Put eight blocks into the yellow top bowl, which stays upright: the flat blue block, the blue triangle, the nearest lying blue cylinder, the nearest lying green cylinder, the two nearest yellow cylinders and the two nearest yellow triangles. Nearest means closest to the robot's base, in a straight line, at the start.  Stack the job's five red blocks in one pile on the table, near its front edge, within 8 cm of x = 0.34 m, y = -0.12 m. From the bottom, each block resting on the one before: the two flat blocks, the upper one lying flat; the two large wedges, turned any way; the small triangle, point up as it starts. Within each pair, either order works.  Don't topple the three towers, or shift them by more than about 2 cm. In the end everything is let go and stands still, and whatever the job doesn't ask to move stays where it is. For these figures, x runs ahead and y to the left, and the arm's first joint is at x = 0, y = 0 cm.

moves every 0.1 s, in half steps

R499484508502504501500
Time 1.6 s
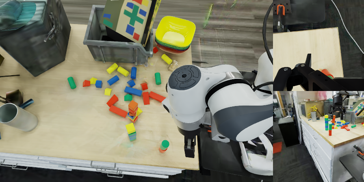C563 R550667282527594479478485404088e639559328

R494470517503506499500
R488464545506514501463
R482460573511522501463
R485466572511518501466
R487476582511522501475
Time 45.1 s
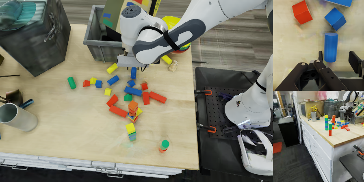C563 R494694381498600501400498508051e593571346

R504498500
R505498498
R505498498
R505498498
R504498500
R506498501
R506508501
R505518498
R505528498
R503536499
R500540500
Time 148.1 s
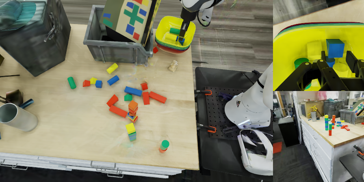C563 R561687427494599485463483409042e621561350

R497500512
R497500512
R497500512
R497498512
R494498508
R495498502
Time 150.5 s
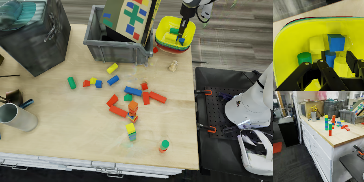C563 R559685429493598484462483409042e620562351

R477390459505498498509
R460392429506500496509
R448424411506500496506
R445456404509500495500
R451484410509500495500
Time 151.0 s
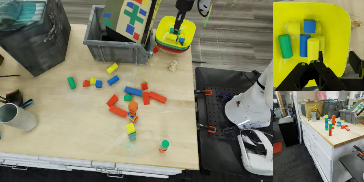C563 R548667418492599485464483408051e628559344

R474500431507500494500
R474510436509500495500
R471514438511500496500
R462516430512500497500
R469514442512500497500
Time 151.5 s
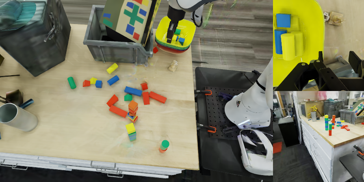C563 R539669405495599486465485407051e628559342

R468514439512500499500
R466516440512502499500
R462520434512502499500
R471516447512502499500
R468520446512500499500
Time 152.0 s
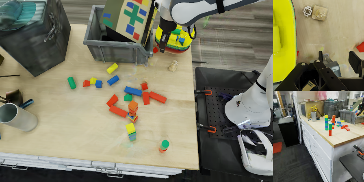C563 R531671393496599488466487407051e626559340

R463522446512500499500
R455526440514500498500
R462524452512500497500
R460526449512500497500
R457528450512500499500
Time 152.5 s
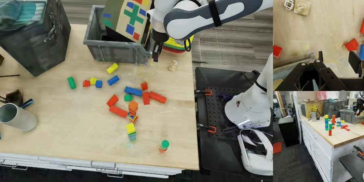C563 R524674383497599490467489406051e624559339

R452526447512500499500
R446528440512500497500
R440530438512500497500
R436530438514500498500
R447524456512500499500
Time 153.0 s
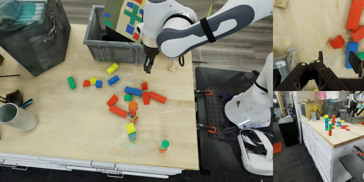C563 R514679368498600493469493405051e617560338

R447528458512500499500
R445532457511500501500
R440536453511500501500
R451532462509500500500
R456534467509500500500
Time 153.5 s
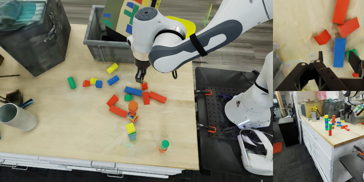C563 R506684358499600495470495405051e609562337

R461534475509502500500
R463534479509502500500
R467532481508502501500
R472526485508500501500
R478524490508500501500
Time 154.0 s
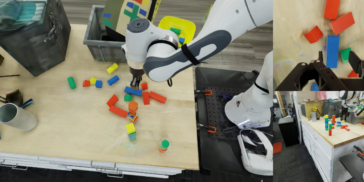C563 R501689353500600496470496405051e603564337

R483520494508500501500
R486520498507502503500
R487520499507502503500
R487522499505502502500
R488522497505500502500
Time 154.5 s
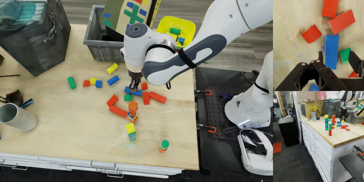C563 R500692352500600497469497405051e601566337

R490516498505500502500
R490510498505500502500
R492506499505500502500
R491502500505500502500
R491502500505500502500
R493502501505500502500
R493502501505500502500
R494504499505500502500
R494504499505500502500
R494504499505500502500
R493502501505500502500
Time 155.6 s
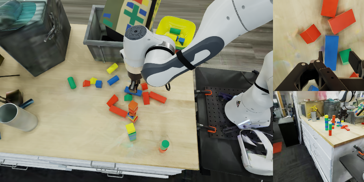C563 R499694352500600497470497405051e600566337

R493502501505502502500
R496502500
R497502503
R497502503
R497502503
R497502503
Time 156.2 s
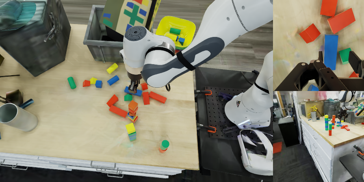C563 R499694352500600498469498405051e600566337

R497502503
hold
hold
hold
R503502503
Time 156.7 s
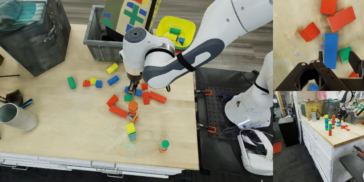C563 R498694352499600499469499405051e599566337

R503500503
hold
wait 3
R503516499
R503530499
R503544499500498500500
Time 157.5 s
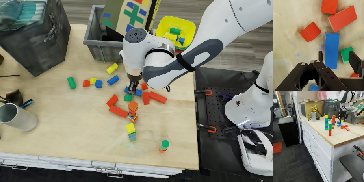C563 R498695352499600499469499405051e599566337

R504550500
R504544500
R504536500
R504528500
R504522500
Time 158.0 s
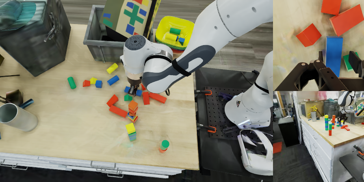C563 R498703352499600499469499405051e594569338

R504520500
R504516500
R506516501
R506518501
R506512501
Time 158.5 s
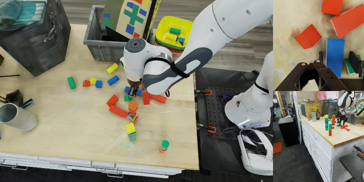C563 R498706352499600499469499405051e592570338

R505508502
R505504502
R504502502
R504500500
R504500500
R504500500
R504500500
R505500502
R505500502500498500494
R504500502500498500494
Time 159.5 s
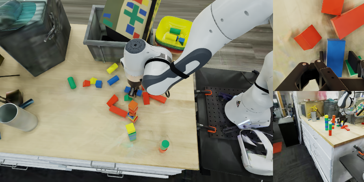C563 R498707352499600499469499405049e592570338

R504500502
R504500502
R504500502
R504500502
R504500502
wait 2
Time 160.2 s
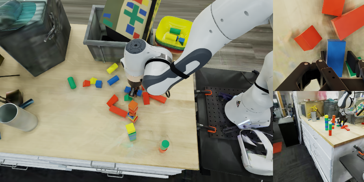C563 R498707352499600499470499405045e592570338

hold
R502498501500500500460
R502498501500500500460
R502498501500500500460
R502498501500500500468
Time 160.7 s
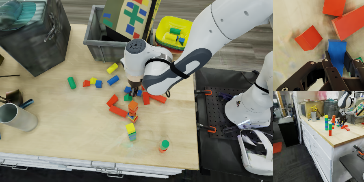C563 R498707352499600499470499405029e592570338

R502498501500500500471
R502498501500500500471
R502498501500500500471
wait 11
R495478498
R492460499
R502434510
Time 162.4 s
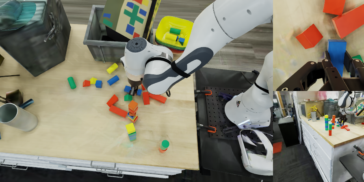C563 R498705353498600500470499405029e594569338

R515414520
R545402540
R571398557499502497490
R587414560
R593428556499504497490
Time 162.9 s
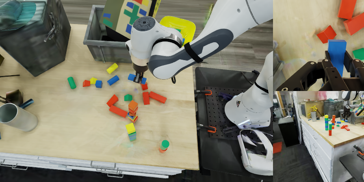C563 R505689362497600500469499405029e607563338

R590442548
R566462528
R564466529
R566466534
R572462544500502496490
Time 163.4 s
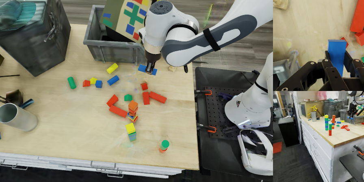C563 R517681369497600499468499405029e620560337

R560466538
R560464543
R563464546
R567462555
R553470542
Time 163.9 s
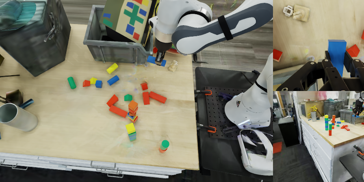C563 R528676379498600500467499406029e629559337

R553470548499502497490
R553472553
R559470564
R560470576500502496490
R559472582
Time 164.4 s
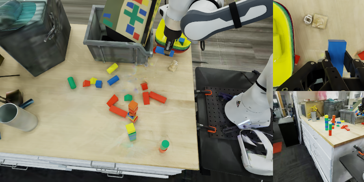C563 R538671390498600499465498406029e635558336

R557474583502502496490
R538480561
R532482565
R529482571500502496490
R531482587
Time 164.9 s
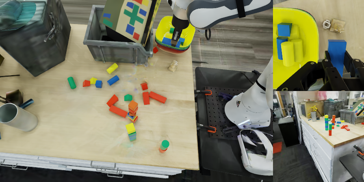C563 R546669402497600500464499407029e638559337

R523484574
R520488582
R515496588501502494490
R515500601499502493490
R509502586499502493490
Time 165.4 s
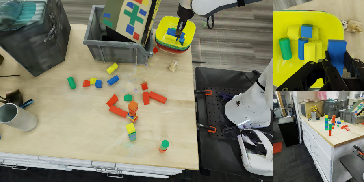C563 R552668415496600500463499407029e637559339

R510508590499502493490
R507512591499502493490
R508514594498502495490
R506528593
R500538586
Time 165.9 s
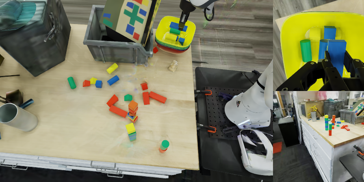C563 R557670428498600500463499407029e631559343

R495544574
R487546558
R481544542
R479540532
R479534526
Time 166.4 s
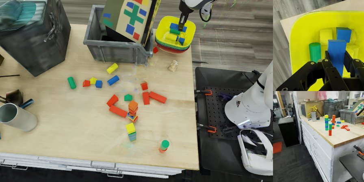C563 R559678434499600500463499407029e624560348

R480526524
R481522522
R482522520
R484522521
R485524519
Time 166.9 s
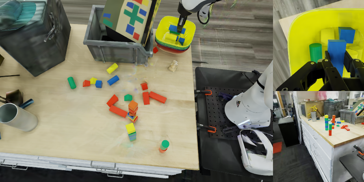C563 R558681435499600500463499407029e622561349

R485520518
R485516518
R486510516
R486508516500502500514
R486506516499502502512
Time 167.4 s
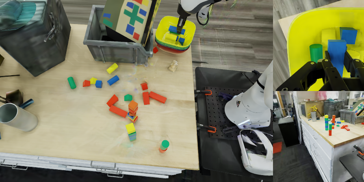C563 R558683435500600500463499407032e620561350

R486506516499502502512
R486506516499502502506
R486506516
R484506515
R486506516
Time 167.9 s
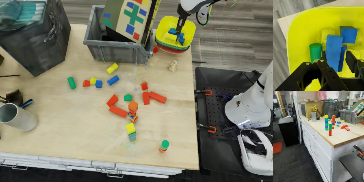C563 R557683435499600499462499407041e620562350

R489504515
R491502511
R491500509
R491500509
R491500509
R491500509
R491500509
R492500507
R494500508
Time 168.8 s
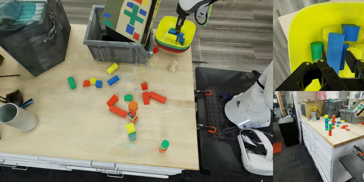C563 R557683436498600499462499408041e619562351

R496500505
R497500503
hold
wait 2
R498480499
R500462500
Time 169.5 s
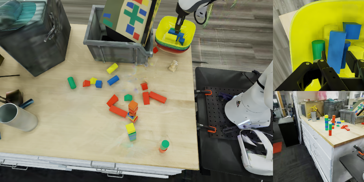C563 R556683437498600500462499408041e619562351

R497434488
R497410472
R492416441499502497510
R487428417502502496510
R484446400502502496508
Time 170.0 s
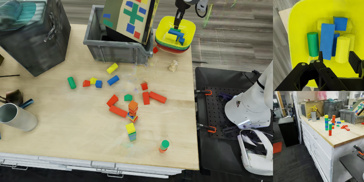C563 R552672433497600499462498407051e623561347

R484468390
R490484383
R494492383502504496500
R503496407502504496500
R502498409502504496500
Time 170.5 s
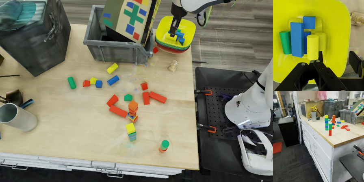C563 R546670418497600498462497408051e629559342

R500500408503506497500
R496502397503506497500
R501502415503504497500
R500502414505504498500
R498504413505504498500
